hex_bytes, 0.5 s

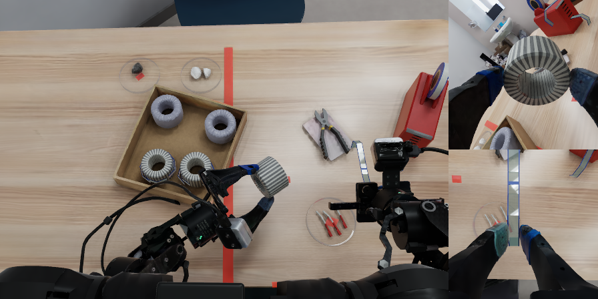R 221 719 225, -2 87 48, 100 0 4, 10. L 43 728 246, 83 1 56, 39 71 -59, 62. Camera 865, -3 92 39, 100 3 0

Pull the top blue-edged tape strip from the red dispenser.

A7650E6E5A227C3428F69800800800800800800805
